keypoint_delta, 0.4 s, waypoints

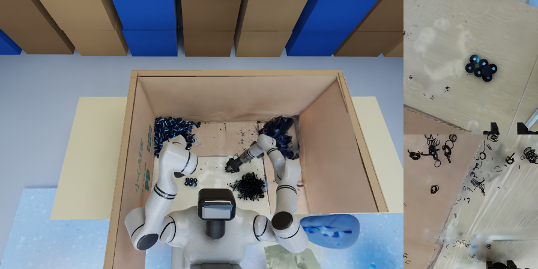R 183 1219 265, -49 84 -23, 43 0 -90, 23. L -101 1087 259, -1 100 0, -92 -1 -38, 32. Camera 1237, 2 93 37, 100 -2 0

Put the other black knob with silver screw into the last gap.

R496441490501494484487499528 L500500500500500500500500500
